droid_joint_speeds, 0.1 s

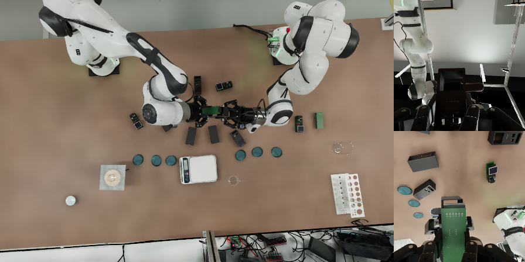R joints 99 9 -55 -115 55 132 105, 369 34 331, -13 63 -77, -99 -2 15, 35. L joints -30 25 7 -138 -112 77 -19, 370 80 269, -9 -95 30, 100 -9 0, 41. Camera 584 -39 1525, -11 1 -99, 7 100 0

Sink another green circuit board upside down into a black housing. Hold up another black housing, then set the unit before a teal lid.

[-0.02, 0.00, 0.03, 0.00, 0.00, 0.00, 0.00, 1.00, 0.00, 0.00, 0.00, 0.00, 0.00, 0.00, 0.00, 0.99]
